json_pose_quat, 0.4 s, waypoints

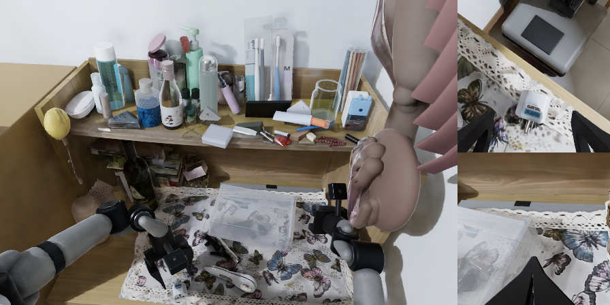R 586 -207 129, 85 28 -45, 23 -96 -18, 0. L 373 162 78, -42 -31 -85, -59 81 0, 65. Camera 29 19 803, 76 4 -65, 7 -100 2
{"right": {"position": [0.586, -0.207, 0.129], "rotation": [0.136, -0.849, -0.052, -0.507], "gripper": 0.000}, "left": {"position": [0.373, 0.162, 0.078], "rotation": [0.259, 0.300, -0.914, 0.086], "gripper": 0.065}}

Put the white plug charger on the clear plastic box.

{"right": {"position": [0.586, -0.207, 0.130]}, "left": {"position": [0.364, 0.158, 0.024], "rotation": [0.260, 0.302, -0.913, 0.091]}}
